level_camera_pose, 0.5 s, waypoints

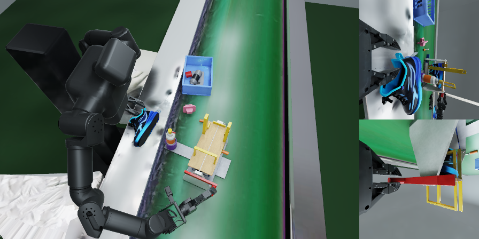R 148 1023 235, 86 -1 51, -1 -100 0, 20. L -248 1156 769, 88 36 -32, -33 -3 -94, 60. Camera 1197, -1 86 52, 100 1 0
R537756309586499551499400500020 L438789442588536468467497406060

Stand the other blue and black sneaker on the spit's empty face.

R537756309586499551499400500000 L444791440588535467466496406060
